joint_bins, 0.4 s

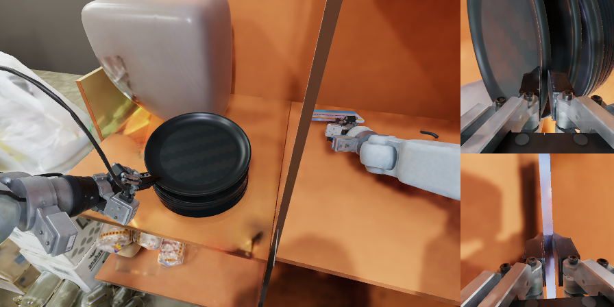R joints -85 -46 27 91 55 -18 13, 683 -569 41, 90 -36 -26, 24 -10 97, 9. L joints 89 35 -74 -99 -26 -31 32, 527 83 127, 46 -74 -49, -11 50 -86, 7. Camera 115 66 519, 71 -27 -64, -36 -93 0

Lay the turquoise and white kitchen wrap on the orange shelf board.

124 114 131 102 136 140 69 55 133 132 130 125 137 133 125 0
